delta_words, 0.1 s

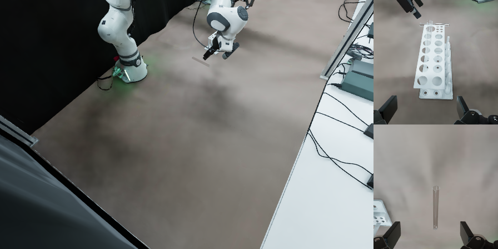R 82 777 1027, -40 85 34, -65 1 -76, 88. L 287 696 1356, -43 74 -51, -76 0 65, 88. Camera 859, -6 83 56, 100 7 0

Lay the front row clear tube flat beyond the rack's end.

R left 4 up 27 near 4 tipnear 1 cw 1 open 1 L right 0 tipaway 0
